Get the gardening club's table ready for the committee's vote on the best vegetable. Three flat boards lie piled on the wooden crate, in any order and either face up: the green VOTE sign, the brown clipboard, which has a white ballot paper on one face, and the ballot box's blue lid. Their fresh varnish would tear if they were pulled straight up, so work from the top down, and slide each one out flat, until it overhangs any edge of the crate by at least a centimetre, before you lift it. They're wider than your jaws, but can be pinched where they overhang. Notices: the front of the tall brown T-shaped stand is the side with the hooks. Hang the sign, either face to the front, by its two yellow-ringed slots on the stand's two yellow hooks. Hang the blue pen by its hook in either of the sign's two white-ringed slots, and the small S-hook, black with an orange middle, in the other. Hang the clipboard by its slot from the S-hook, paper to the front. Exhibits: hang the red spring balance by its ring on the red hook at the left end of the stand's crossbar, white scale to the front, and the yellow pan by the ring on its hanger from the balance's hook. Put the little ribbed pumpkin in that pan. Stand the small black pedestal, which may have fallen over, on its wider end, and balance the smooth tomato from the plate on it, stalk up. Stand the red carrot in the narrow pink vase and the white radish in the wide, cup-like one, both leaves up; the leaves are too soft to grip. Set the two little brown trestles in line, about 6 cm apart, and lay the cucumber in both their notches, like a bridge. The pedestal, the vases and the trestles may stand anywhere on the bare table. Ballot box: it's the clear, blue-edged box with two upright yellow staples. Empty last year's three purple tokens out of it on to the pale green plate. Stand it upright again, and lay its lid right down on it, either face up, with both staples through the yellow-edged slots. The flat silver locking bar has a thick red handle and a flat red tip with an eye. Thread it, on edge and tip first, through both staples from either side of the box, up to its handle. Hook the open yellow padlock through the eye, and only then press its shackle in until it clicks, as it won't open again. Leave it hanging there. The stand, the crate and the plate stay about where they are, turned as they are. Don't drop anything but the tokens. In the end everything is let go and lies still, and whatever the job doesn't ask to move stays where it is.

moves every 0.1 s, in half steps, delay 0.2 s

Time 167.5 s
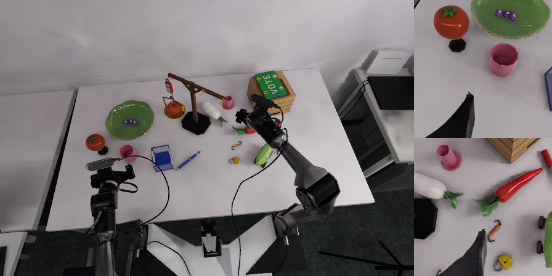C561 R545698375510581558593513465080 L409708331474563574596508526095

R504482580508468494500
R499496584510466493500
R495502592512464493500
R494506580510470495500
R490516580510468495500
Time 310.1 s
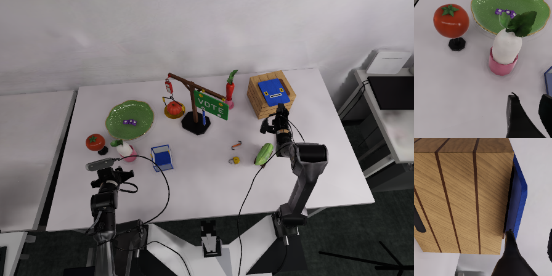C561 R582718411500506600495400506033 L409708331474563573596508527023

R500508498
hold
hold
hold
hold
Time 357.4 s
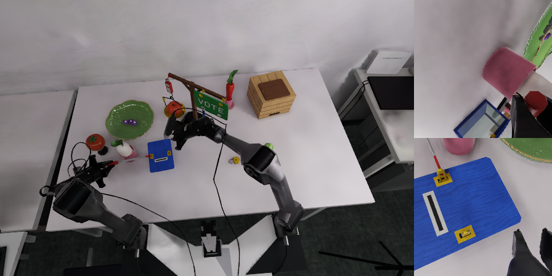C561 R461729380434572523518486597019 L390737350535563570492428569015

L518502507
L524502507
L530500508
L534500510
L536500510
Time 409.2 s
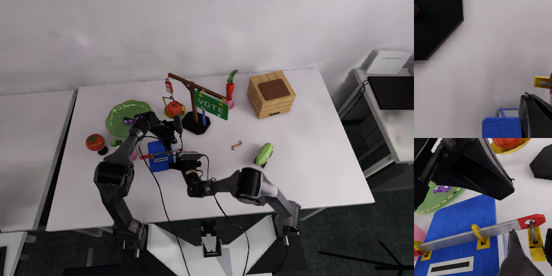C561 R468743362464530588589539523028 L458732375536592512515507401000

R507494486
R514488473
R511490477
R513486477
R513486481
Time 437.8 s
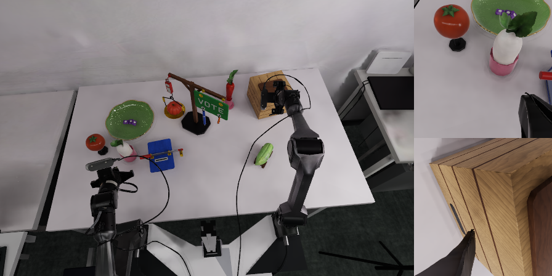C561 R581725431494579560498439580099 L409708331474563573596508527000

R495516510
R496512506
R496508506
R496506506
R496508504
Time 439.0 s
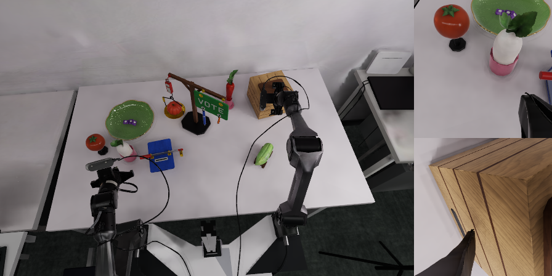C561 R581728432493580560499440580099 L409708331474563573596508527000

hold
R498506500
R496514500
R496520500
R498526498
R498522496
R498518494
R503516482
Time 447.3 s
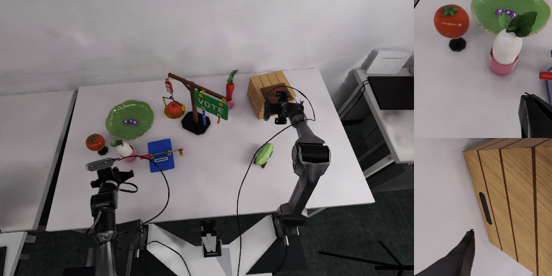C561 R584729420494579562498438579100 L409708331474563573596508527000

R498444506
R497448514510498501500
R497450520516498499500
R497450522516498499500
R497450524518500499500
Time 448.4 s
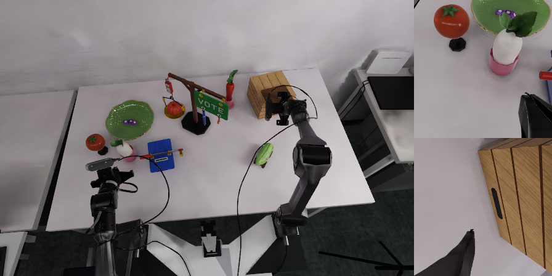C561 R584728416493583555499445584100 L409708331474563573596508527000

R499484512508500500500
R498494506
hold
hold
hold
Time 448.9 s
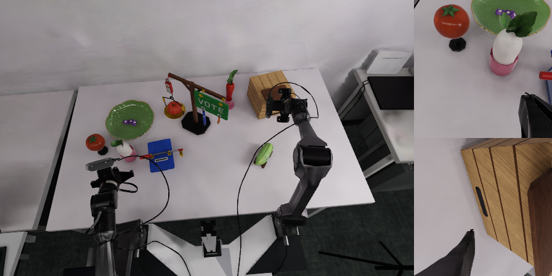C561 R585723419494580560499440580100 L409708331474563573596508527000

hold
R511482483510502497495
R524462467523506491495
R530458464535506488490
R536464470541508486490
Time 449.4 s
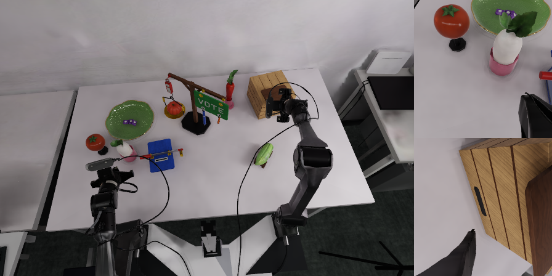C561 R585721417494578563499437578097 L409708331474563573596508527000

R535480484543506488490
R530490496545504488490
R522502505545500490490
R516510509544498492490
R507514512544494496490
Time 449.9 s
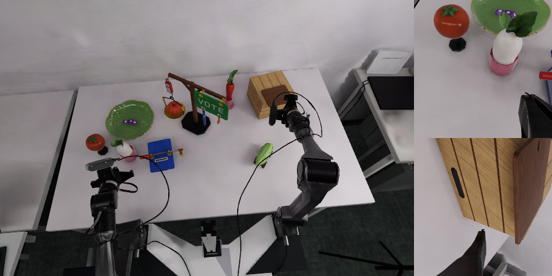C561 R589715412501557582495418557079 L409708331474563573596508527000

R499526514544492498490
R491532510540490502490
R488530503534490504490
R488524499528490504490
R488522495522490505490
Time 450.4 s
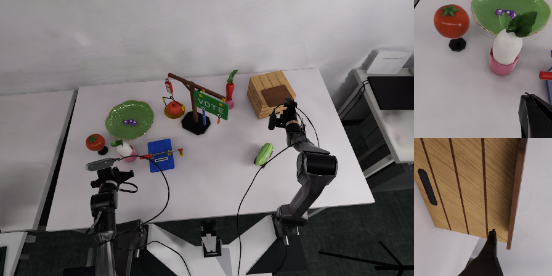C561 R590716413499531595492405530062 L409708331474563573596508527000

R488522493518492507490
R488524491516492507490
R489524489516492507490
R490522491512492507490
R494520494506494506493
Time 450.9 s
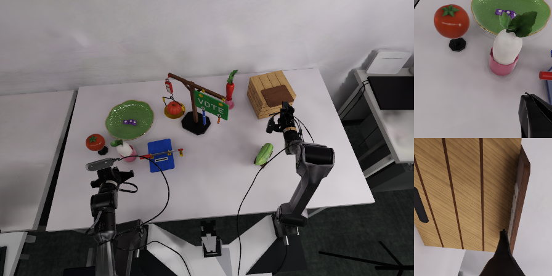C561 R587719413493511599493401511042 L409708331474563573596508527000

R498518496
R500518496
R500520496
R500520496
R500516496
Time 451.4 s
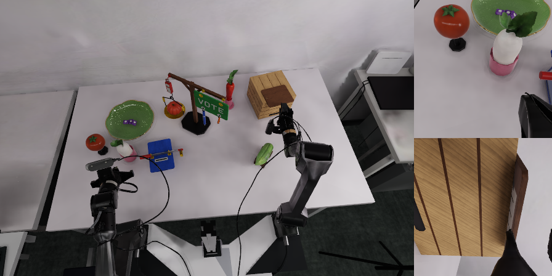C561 R586719412490505599495400505034 L409708331474563573596508527000

R500510498
R500504498
hold
hold
hold
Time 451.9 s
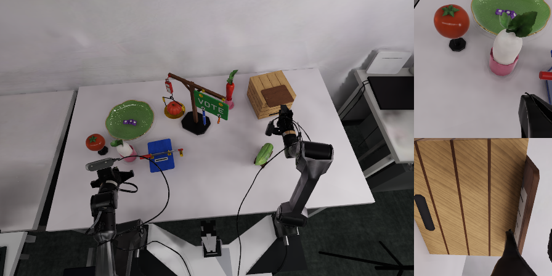C561 R586721411490507599496400507033 L409708331474563573596508527000

hold
R499500520
R498500536
R498500538
R498500538
R496502534
R496502532
R496502528
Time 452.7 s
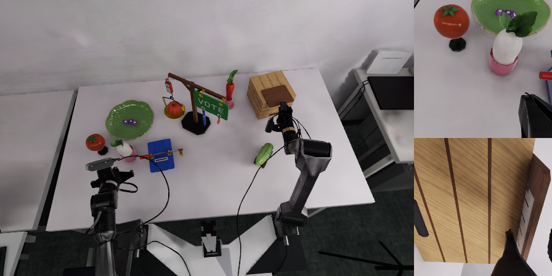C561 R586721417489507599495400506033 L409708331474563573596508527000

R499500524
R499500518
R499500512
R498492508498502500477
R498482506500500500477
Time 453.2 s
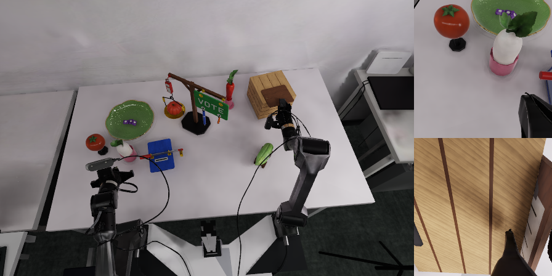C561 R586722421489507599495400506033 L409708331474563573596508527000

R498482506500500500488
R498480506
R498482504502500500490
R496482504502500500490
R496488504
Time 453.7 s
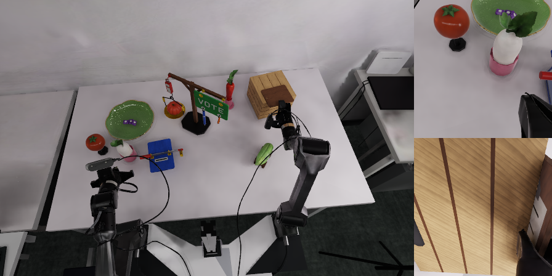C561 R586722421489508599495400507008 L409708331474563573596508527000

R498494504
R498494502
R498496502
hold
hold
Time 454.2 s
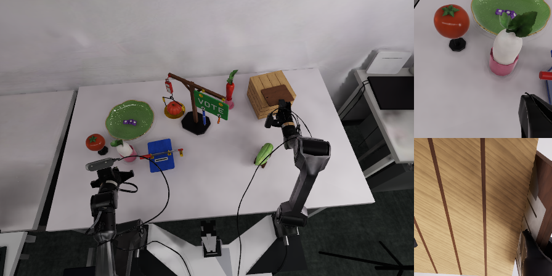C561 R586720421489508599495400507005 L409708331474563573596508527000

hold
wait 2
R502482500
R502468500
R496444496
R492428494502498502497
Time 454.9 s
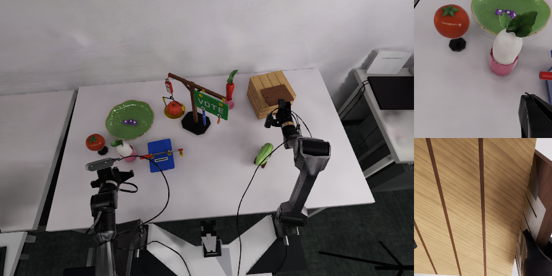C561 R586720421489508599495400508005 L409708331474563573596508527000

R469426476499490514497
R448434459497484526497
R431456448494478536497
R423478446490474540497
R425496452488474539497
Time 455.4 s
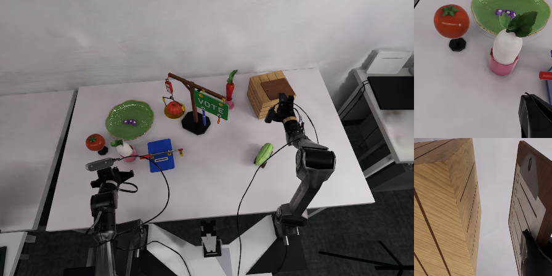C561 R582705418485506599505400507005 L409708331474563573596508527000

R426504456486474539497
R430514462486474539497
R432518468484476539497
R433524474482476539497
R433526476480476539497
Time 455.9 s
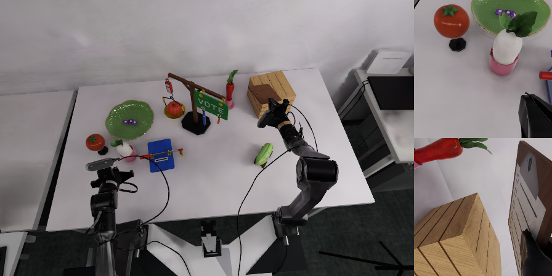C561 R568704410467507594531407518005 L409708331474563573596508527000

R435528478480474539497
R435534480478474539497
R435542484476474537497
R437548487472476537497
R439550487472476535497
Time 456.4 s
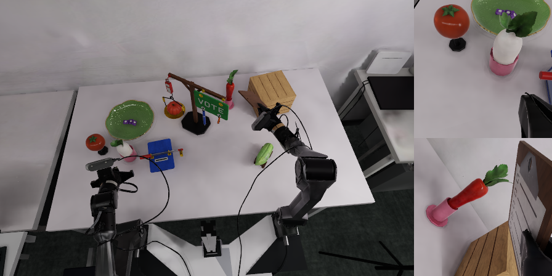C561 R557708407453508588549420534005 L409708331474563573596508527000

R441548489472476535497
R441548487470476532497
R441550487468478532497
R443550485468478532497
R445552483466478530497
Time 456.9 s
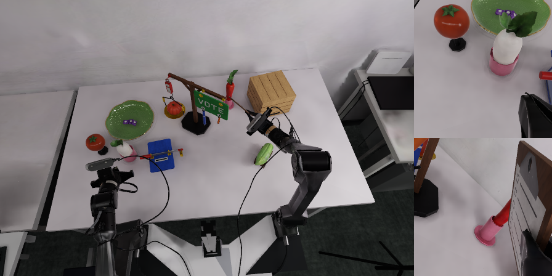C561 R544720405437512577561445558005 L409708331474563573596508527000

R447552481466478530497
R447554479464478528497
R449554477465480526497
R453550475467482524497
R465538480473486519497
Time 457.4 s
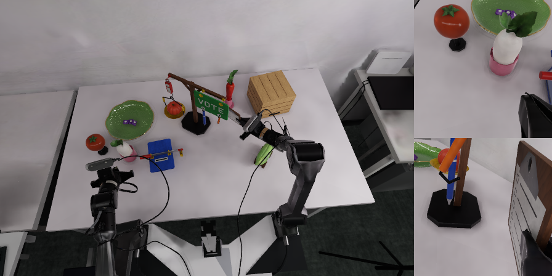C561 R534731402426515565561475575005 L409708331474563573596508527000

R471526478481488513497
R475516477490492507497
R475514475494494506497
R479514475494494506497
R485512479494496506497
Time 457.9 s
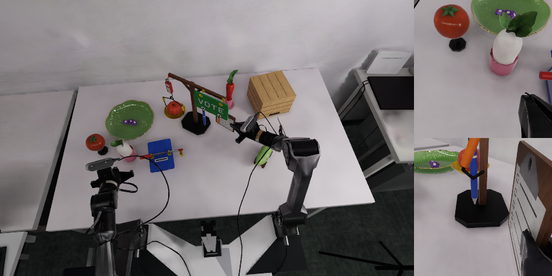C561 R527737399420517558557493582005 L409708331474563573596508527000

R489510481
R489510481
R489508479
R491504481
R493502488
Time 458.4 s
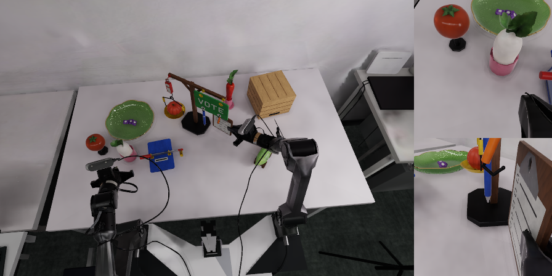C561 R524738395419517556556497583005 L409708331474563573596508527000

R496498492
R498496494
R500496494
R500498494
R500498494
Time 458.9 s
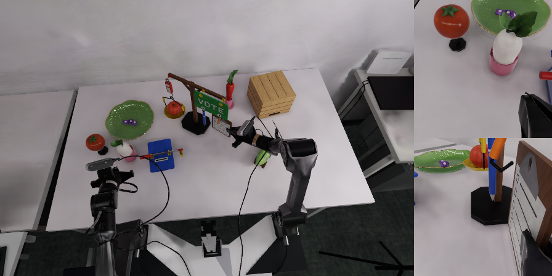C561 R523739394419518556556498583005 L409708331474563573596508527000

R500498496
hold
hold
hold
hold
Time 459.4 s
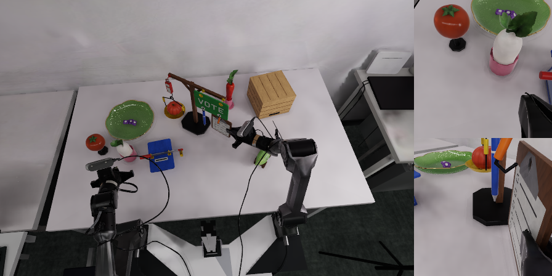C561 R523739393418517555556497583005 L409708331474563573596508527000

R498500498
R494500494
R494500494
R492500492
R492500492
R490500491
R490500491
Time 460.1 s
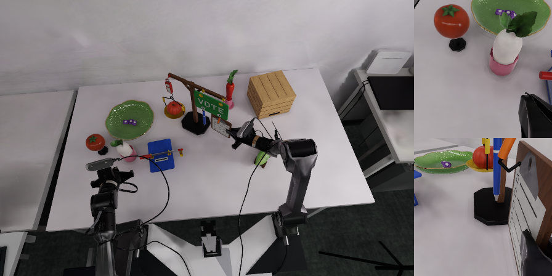C561 R522739392419517556556497583005 L409708331474563573596508527000

R492498492
R493498490
R493498490
R491500489
R491500489
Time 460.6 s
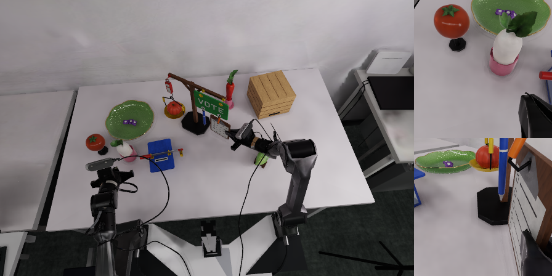C561 R521739391419517556556497583005 L409708331474563573596508527000

R492500494
R496498498
hold
hold
R498500498
